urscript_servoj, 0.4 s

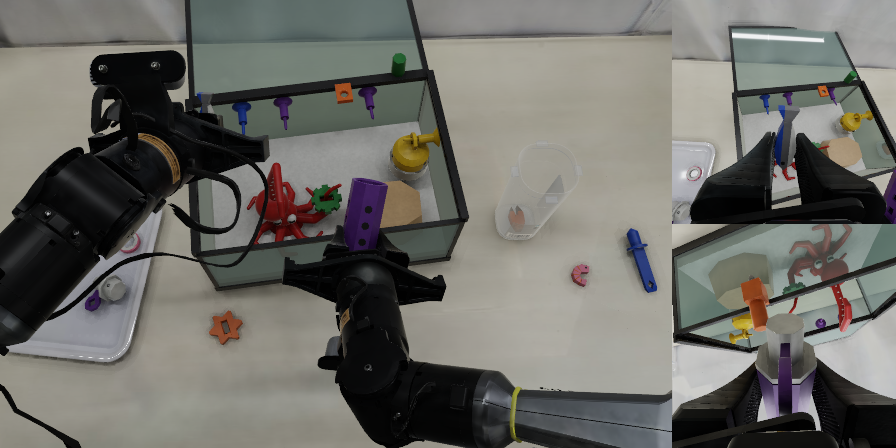R joints 74 93 -57 -67 60 -57, 256 -16 225, 83 5 -55, 9 97 21, 37. L joints -33 75 -68 22 43 -40, 344 137 326, 71 -15 -68, -11 -99 11, 17. Camera 3 4 852, 40 1 -92, -2 -100 -1
servoj([1.2904, 1.6249, -0.9997, -1.1750, 1.0416, -0.9934]) # right
rq_move(161) # right
servoj([-0.5785, 1.3147, -1.1784, 0.3830, 0.7507, -0.7064]) # left
rq_move(212) # left

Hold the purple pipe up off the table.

servoj([1.3143, 1.6807, -1.0515, -1.3829, 1.0697, -1.0357]) # right
rq_move(255) # right
servoj([-0.7511, 1.3144, -1.2515, 0.5840, 0.6755, -0.9367]) # left
rq_move(255) # left
